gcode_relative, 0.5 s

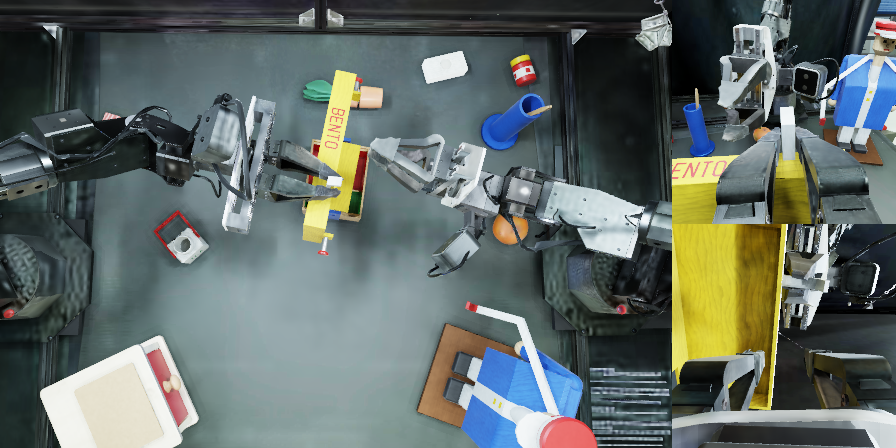R 144 -70 258, 26 97 0, -1 0 100, 32. L 101 -13 271, -21 -98 -4, -97 21 10, 8. Camera -7 3 835, 11 -4 -99, -1 -100 4

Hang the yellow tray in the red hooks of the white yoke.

T1 G91 G1 X0.0 Y0.1 Z0.1 A0.0 B0.0 C0.0 S31.3
T2 G91 G1 X-1.5 Y-1.6 Z-0.5 A-0.8 B-1.2 C-1.5 S0.0
